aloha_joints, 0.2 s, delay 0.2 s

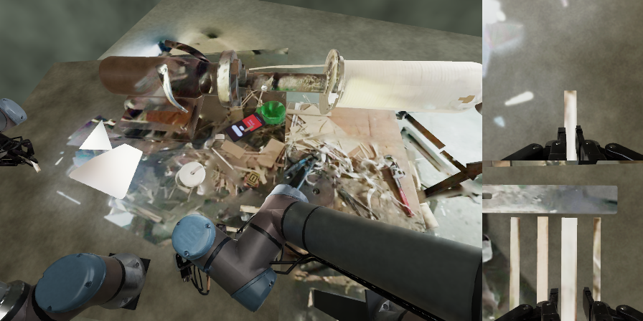R joints 152 -75 118 -132 -90 -27, 116 100 350, 0 0 -100, -100 1 0, 31. L joints 134 -61 99 -127 -90 -9, 342 924 342, -1 0 -100, -81 58 0, 13. Camera 69 -20 1053, 45 13 -88, 14 -99 -8
[2.343, -1.071, 1.728, -2.211, -1.566, -0.162, 0.14, 2.646, -1.302, 2.059, -2.312, -1.572, -0.468, 0.35]

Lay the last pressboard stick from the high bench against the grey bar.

[2.340, -1.081, 1.732, -2.208, -1.565, -0.167, 0.00, 2.645, -1.308, 2.056, -2.306, -1.572, -0.469, 0.35]
